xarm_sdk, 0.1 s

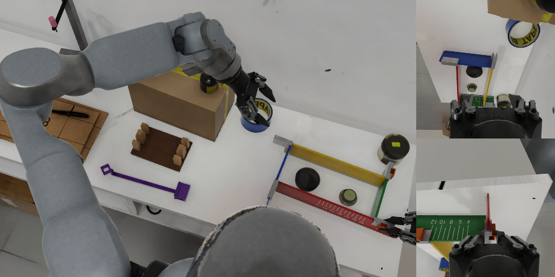R 419 -275 57, 4 71 -71, -100 6 0, 21. L 539 83 226, 6 -61 -79, 100 9 1, 70. Camera -80 18 1300, 42 15 -90, 34 -94 0
right.set_servo_cartesian([418.9, -274.6, 57.1, -179.7, 45.2, -93.1])
right.set_gripper_position(177)
left.set_servo_cartesian([539.5, 83.2, 225.7, 179.5, 38.0, 94.6])
left.set_gripper_position(587)

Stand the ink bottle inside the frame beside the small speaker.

right.set_servo_cartesian([419.1, -274.8, 57.1, -179.7, 45.2, -93.1])
right.set_gripper_position(0)
left.set_servo_cartesian([543.3, 108.7, 238.6, 179.7, 37.0, 95.8])
left.set_gripper_position(588)
